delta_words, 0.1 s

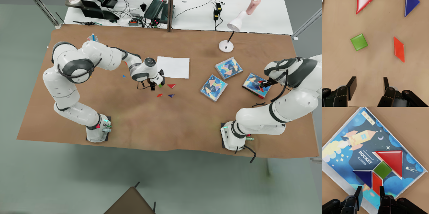R 841 1099 529, 0 100 1, 98 0 18, 32. L -73 1116 535, -1 100 0, 14 0 -99, 51. Camera 1172, 0 95 31, 100 0 0

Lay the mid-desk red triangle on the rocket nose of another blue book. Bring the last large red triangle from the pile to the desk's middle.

R left 50 up 5 away 2 tipnear 1 ccw 5 open 19 L left 39 up 2 away 29 cw 3
